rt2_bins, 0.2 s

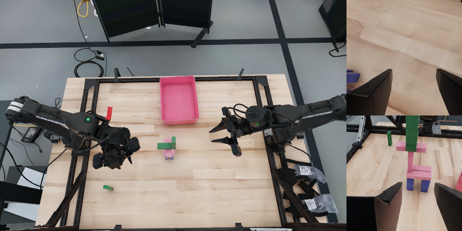R -39 -133 232, -10 88 -47, 99 11 0, 33. L -122 213 167, -41 -30 -86, -36 92 -15, 45. Camera -321 16 1036, 42 0 -91, -2 -100 -1

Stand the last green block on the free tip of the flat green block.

0 128 128 128 128 128 128 152 118 158 114 142 136 82 111
